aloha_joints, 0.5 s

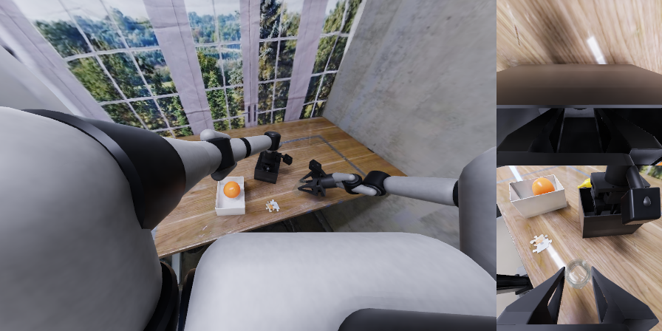R joints -40 74 -71 -102 39 -11 -32, 432 -183 67, 28 73 -62, 93 -37 -1, 43. L joints -52 -7 -63 -48 -28 29 -71, 570 -51 25, 0 1 -100, -96 28 1, 45. Torso joints 708. Base. Camera 63 63 571, 69 -1 -72, -1 -100 1
[-0.908, -0.127, -1.106, -0.844, -0.481, 0.502, -1.236, 0.50, -0.702, 1.283, -1.234, -1.772, 0.678, -0.189, -0.555, 0.48, 0.708, 0.000, 0.000, 0.000]

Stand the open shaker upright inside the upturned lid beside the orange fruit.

[-0.907, -0.134, -1.101, -0.844, -0.485, 0.502, -1.236, 0.51, -0.702, 1.283, -1.234, -1.772, 0.677, -0.190, -0.554, 0.36, 0.708, 0.000, 0.000, -0.001]
